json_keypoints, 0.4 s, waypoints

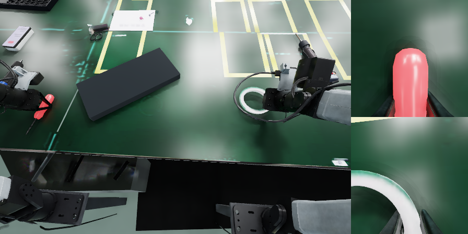R 369 -362 27, 57 -4 -82, -7 -100 0, 19. L 316 445 16, 28 -10 -96, -5 -100 9, 26. Camera 45 -69 521, 44 6 -90, 6 -100 -3
{"right": {"points": [300.7, -356.9, 125.6, 370.4, -342.3, 27.1, 367.6, -380.7, 27.0]}, "left": {"points": [283.3, 456.6, 130.9, 315.3, 422.3, 18.2, 317.6, 467.7, 14.2]}}

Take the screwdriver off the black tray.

{"right": {"points": [300.0, -358.5, 113.3, 372.5, -352.7, 17.0, 370.0, -378.1, 17.0]}, "left": {"points": [288.4, 464.8, 125.6, 327.1, 444.4, 12.5, 327.9, 479.0, 11.9]}}
